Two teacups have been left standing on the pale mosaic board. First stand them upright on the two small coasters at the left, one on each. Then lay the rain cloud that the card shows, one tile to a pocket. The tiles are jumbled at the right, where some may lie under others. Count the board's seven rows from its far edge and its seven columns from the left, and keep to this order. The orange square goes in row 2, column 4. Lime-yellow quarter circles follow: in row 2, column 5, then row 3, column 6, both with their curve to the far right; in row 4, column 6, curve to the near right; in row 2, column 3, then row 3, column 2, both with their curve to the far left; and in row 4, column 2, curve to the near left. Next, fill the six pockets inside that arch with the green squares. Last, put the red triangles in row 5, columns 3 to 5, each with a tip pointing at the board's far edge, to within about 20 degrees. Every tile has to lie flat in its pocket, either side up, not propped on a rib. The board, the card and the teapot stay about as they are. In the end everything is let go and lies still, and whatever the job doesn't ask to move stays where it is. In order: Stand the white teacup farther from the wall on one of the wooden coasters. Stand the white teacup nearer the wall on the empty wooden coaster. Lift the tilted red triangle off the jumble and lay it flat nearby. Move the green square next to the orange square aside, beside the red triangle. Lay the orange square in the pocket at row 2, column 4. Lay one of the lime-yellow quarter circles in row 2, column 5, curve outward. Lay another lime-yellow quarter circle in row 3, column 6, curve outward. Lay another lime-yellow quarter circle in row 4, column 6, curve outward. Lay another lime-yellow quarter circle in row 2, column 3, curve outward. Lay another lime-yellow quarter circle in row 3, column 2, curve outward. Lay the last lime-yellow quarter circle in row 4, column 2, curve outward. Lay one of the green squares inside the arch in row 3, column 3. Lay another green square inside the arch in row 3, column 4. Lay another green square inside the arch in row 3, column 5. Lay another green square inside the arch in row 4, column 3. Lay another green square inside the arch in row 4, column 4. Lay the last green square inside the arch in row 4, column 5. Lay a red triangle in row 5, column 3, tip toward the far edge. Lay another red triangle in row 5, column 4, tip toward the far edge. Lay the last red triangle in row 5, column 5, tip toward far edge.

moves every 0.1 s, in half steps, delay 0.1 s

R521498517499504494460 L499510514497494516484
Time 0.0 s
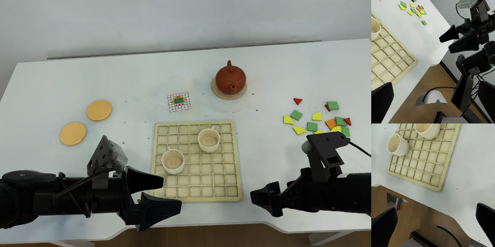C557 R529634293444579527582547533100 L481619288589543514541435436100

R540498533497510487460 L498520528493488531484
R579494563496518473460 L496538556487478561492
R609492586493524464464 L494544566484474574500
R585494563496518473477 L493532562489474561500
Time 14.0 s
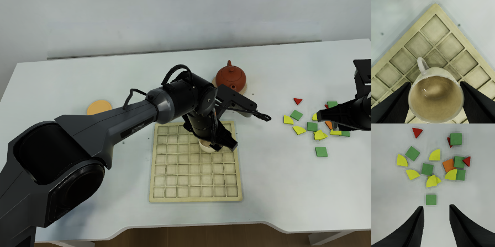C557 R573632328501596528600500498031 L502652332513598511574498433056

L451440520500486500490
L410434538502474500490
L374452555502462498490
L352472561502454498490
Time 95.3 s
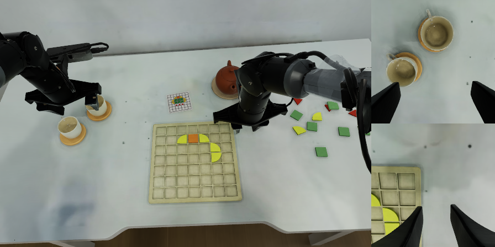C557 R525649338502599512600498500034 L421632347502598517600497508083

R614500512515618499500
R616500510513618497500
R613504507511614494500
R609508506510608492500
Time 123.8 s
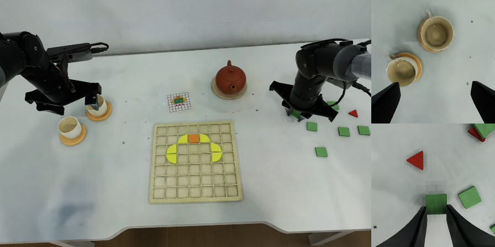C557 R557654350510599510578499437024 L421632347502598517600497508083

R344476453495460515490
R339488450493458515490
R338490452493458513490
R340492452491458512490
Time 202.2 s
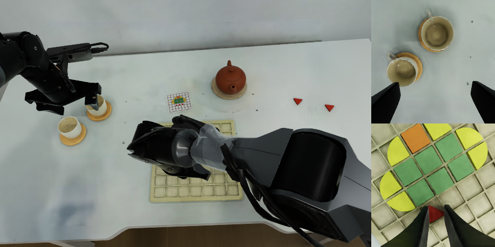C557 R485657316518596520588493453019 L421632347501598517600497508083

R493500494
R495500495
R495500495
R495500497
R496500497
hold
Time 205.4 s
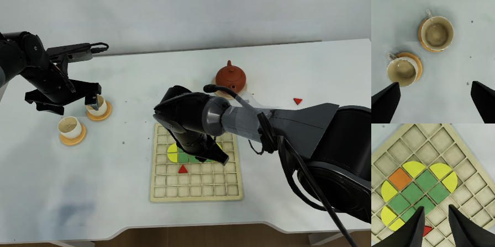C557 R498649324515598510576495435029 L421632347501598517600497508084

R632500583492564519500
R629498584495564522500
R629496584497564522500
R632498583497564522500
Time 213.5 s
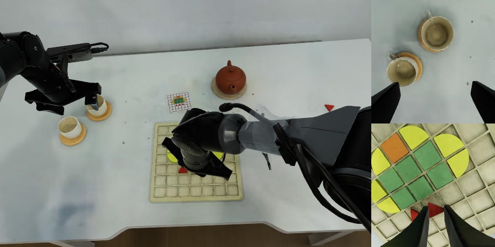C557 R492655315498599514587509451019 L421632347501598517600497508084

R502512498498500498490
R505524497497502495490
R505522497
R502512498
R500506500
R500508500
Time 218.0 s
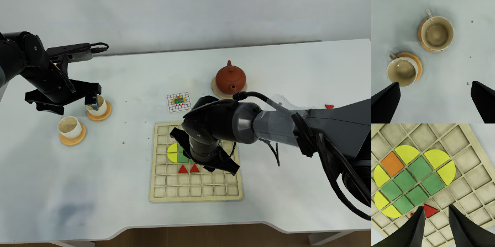C557 R499651318496599511581510442029 L421632347501598517600497508084

R647492561489554504500
R647492559489554504500
R645490559491554506500
R643490559491554506500
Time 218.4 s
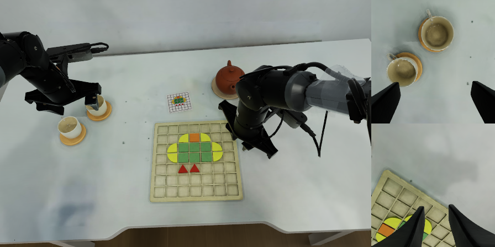C557 R523649330497600507558507419029 L421632347501598517600497508084

R643492559492552509500
R643492559492552509500
R640490562494552509500
R640492562492552509500
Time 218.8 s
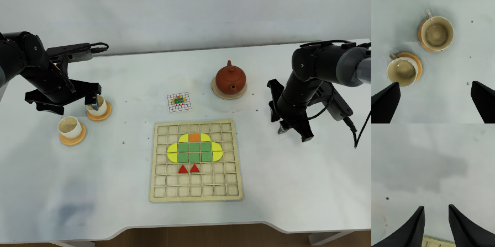C557 R547648340494600504529506404029 L421632347501598517600497508084

R639496560492554511500
R637496559494554511500
R624498553496548511500
R611498548496544509500
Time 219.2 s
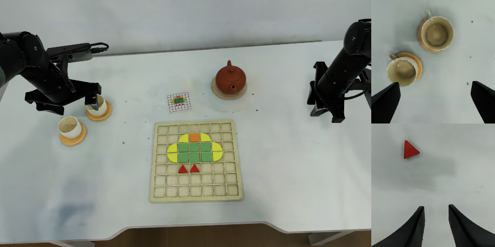C557 R571648352490599504498504400029 L421632347501598517600497508084

R582512536496534507500
R560526527497526505500
R530530514497514504500
R513526507498508502500
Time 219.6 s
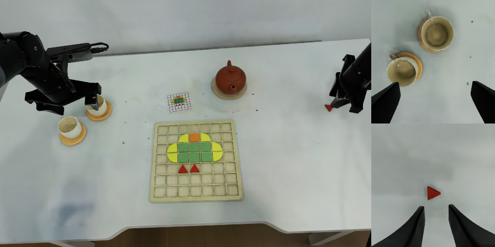C557 R585651358487599505480503402029 L421632347501598517600497508084

R503512505
R503502507
R503500507
R503498507
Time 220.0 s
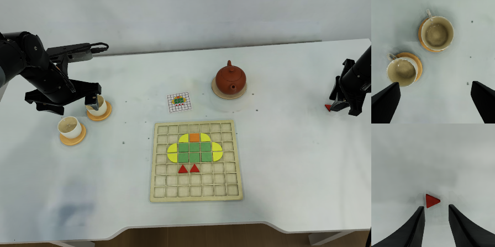C557 R585653357486599504479501402029 L421632347501598517600497508084

R503498507
R503498505
hold
hold
hold
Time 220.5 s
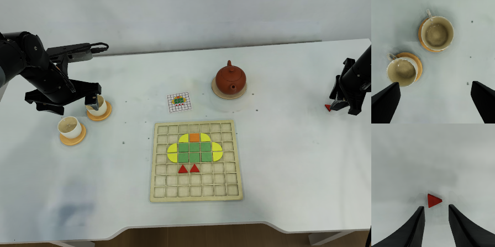C557 R586653358487599505478502403029 L421632347501598517600497508084

hold
R500510502
R500520502498502502500
R498526502
R496526501498500502500
R496520501
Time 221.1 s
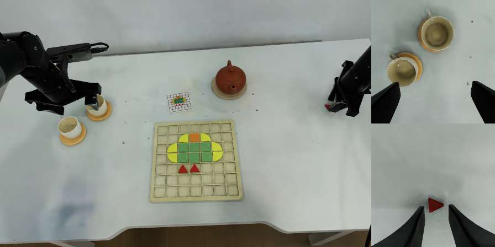C557 R586656358486599504477501403029 L421632347501598517600497508084

R496516501
R496508501
R496504499
R496502499
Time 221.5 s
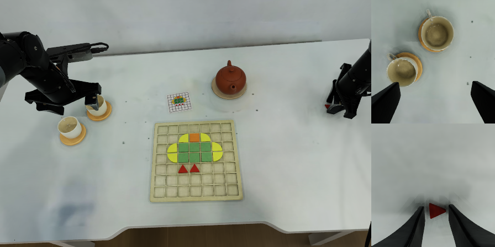C557 R586659359486599504476500403029 L421632347501598517600497508084

R496502499
R496502499
R496500499
R496500499
R496500499
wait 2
R498500500500498502479
R498500500500498502479
R498500500500498500489
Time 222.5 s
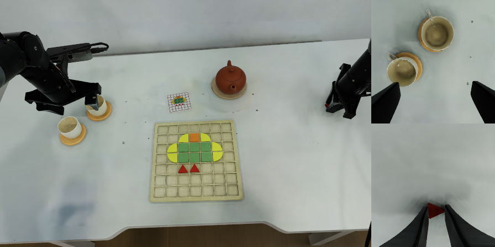C557 R585659359486599504476500403019 L421632347501598517600497508084

R502500500500500500491
R502500500500500500491
R502500500500500500491
R503476496
R505452495498502498490
R463442474499482494490
R418440452500462490490
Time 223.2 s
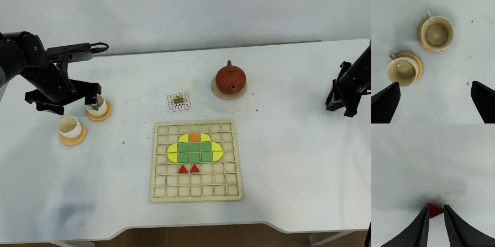C557 R585656359486599504477501403019 L421632347501598517600497508084

R379462432501446486490
R359486421501438486490
R359496423505438485490
R360500426507438485490
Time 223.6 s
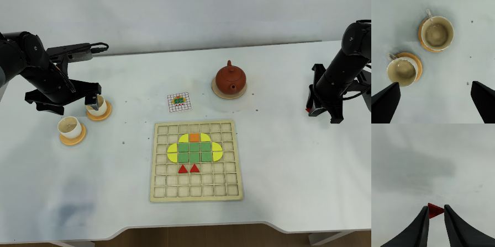C557 R565650348490600501506501400019 L421632347501598517600497508084

R362498426511438486490
R362498428511438486490
R364498429513438486490
R364498429513438488490
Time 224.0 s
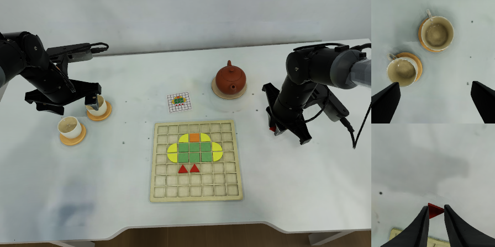C557 R540650335496600503542504409019 L421632347501598517600497508084

R364498429514440491490
R361498430514440491490
R373500435514444493490
R384502441514450493490
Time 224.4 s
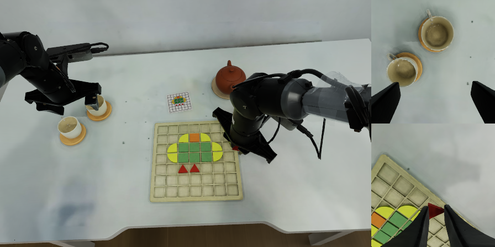C557 R515650323499600509572507431019 L421632347501598517600497508084

R413516459511462494490
R434528472509470496490
R464532486507482497490
R486528497504492499490
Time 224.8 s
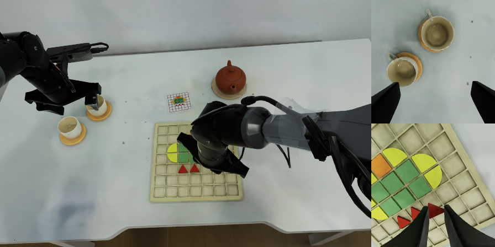C557 R500653315499599513586508450019 L421632347501598517600497508084

R497516504
R504508503
R508506502
R508504502
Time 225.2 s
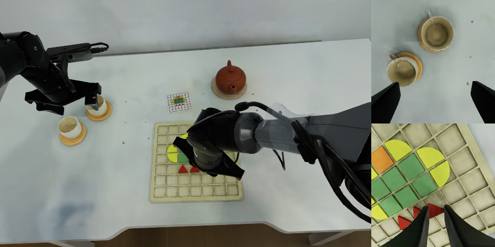C557 R498655315498599514587509451019 L421632347501598517600497508084

R508504502
R508506502
R508504502
R506504501
hold
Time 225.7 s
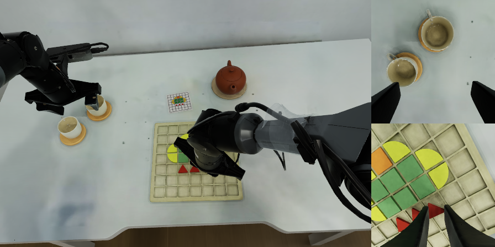C557 R499655315498599515587509452019 L421632347501598517600497508084

hold
hold
R503512496498500498490
R505524495497502495490
R505522495
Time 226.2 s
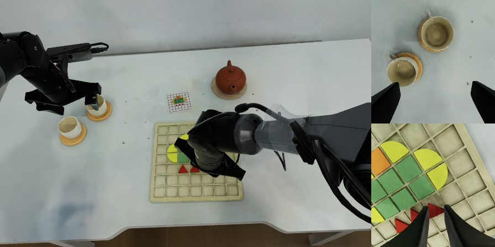C557 R499656315499599515587508452019 L421632347501598517600497508084

R503512496
R502506498
R502506498
R504506499
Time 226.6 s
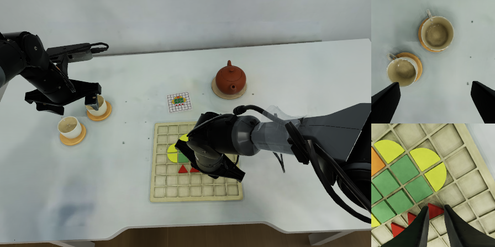C557 R499658315500599514587507451019 L421632347501598517600497508084

R504506499
R499504496498498502490
R493502494497498504490
R493502494
R493500494
R495500495
R495500495
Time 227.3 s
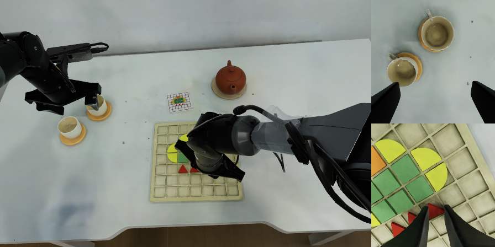C557 R499658315500599514587507451019 L421632347501598517600497508084

R495502495
R495500495
R495500497
R496500497
R496500497
R496500497
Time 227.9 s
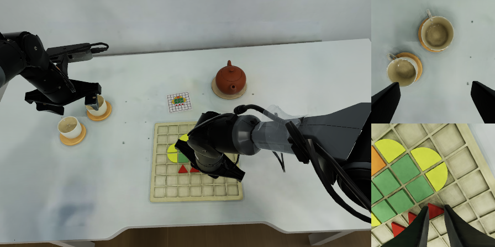C557 R499658315499599514587508451019 L421632347501598517600497508084

R495500497
R493498496497500504490
R493498496
R495500497
hold
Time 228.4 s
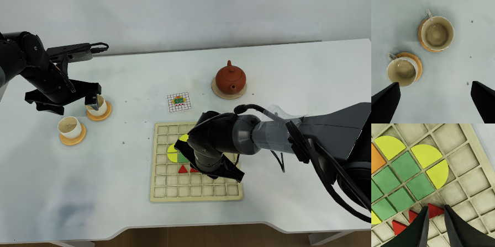C557 R499658314498599513587508451019 L421632347501598517600497508084

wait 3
R500496500
R504494499
R504494499
R504496499
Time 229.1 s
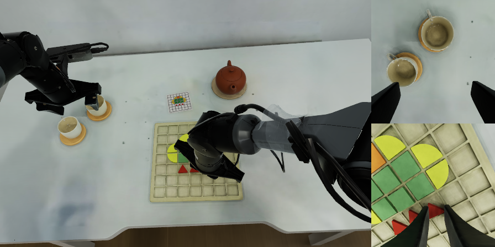C557 R499658314498599512587508451019 L421632347501598517600497508084

R504496499
R504496499
R502496498500500498514
R504496499500500498508
R504496499
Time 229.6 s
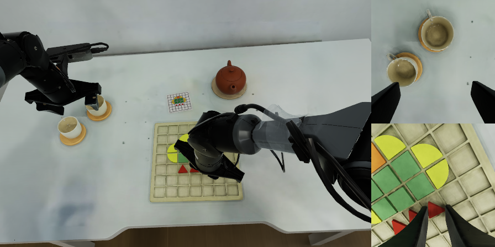C557 R498658314497599512587509451025 L421632347501598517600497508084

R504496499
R504496499
R502496498
R502496498
hold
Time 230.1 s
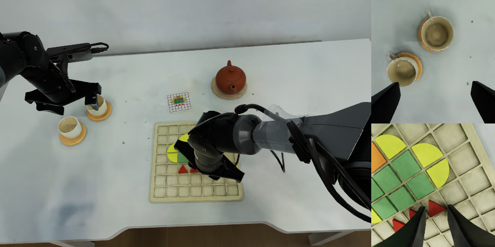C557 R499658314497599512587508451027 L421632347501598517600497508084

hold
R500498502
R499498504
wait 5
R498478502
R498458500
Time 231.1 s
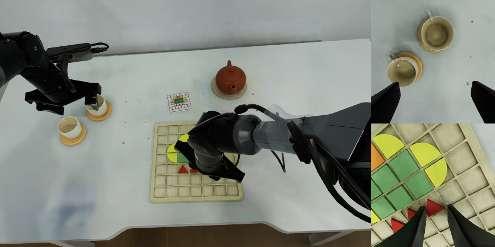C557 R499657314498599512587508451027 L421632347501598517600497508084

R489438504501472496533
R480428508502446492533
R473434511502424490520
R471444510502418488500
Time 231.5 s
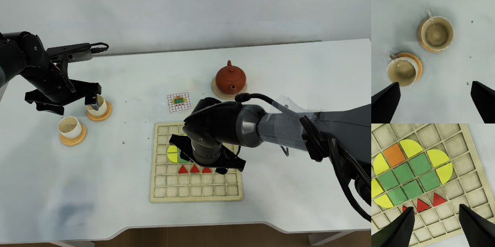C557 R497648315499599513594506466057 L421632347501598517600497508084

R474458509502426490500
R476466505502438492500
R483478503501456494500
R487488501501468496500
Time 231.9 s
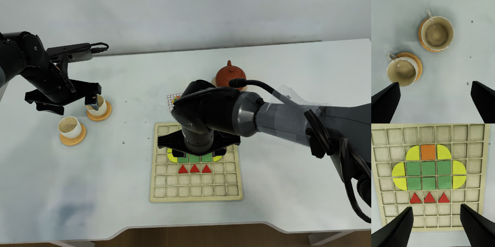C557 R494640318498599515600501505059 L421632347501598517600497508084

R492496500498482498500
R494500499498490500500
R495502497
R495504497
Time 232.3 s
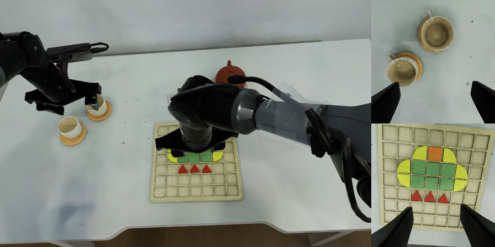C557 R493638318498599515599500515059 L421632347501598517600497508084

R495504497
R495504497
R496504497
R498504500
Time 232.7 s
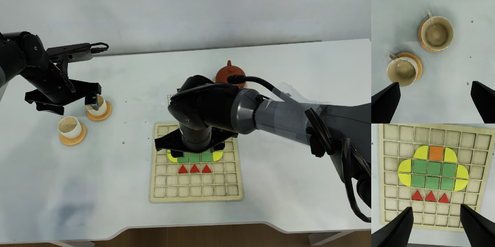C557 R492638318498599514599500516059 L421632347501598517600497508084

hold
hold
hold
hold
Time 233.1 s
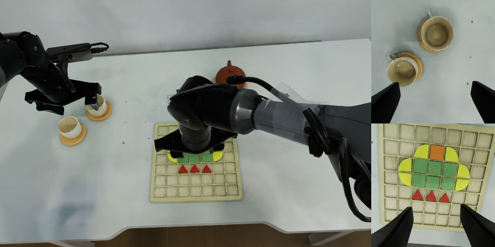C557 R492639318498599514599500516059 L421632347501598517600497508084

hold
hold
hold
hold
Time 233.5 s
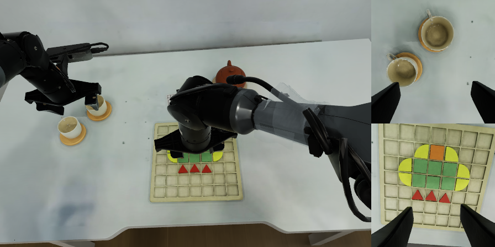C557 R492639318498599514599500516059 L421632347501598517600497508084

hold
hold
hold
hold
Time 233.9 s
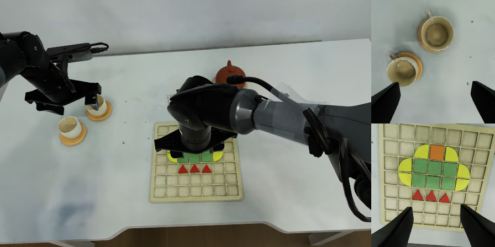C557 R492639318498599514599500516059 L421632347501598517600497508084

hold
hold
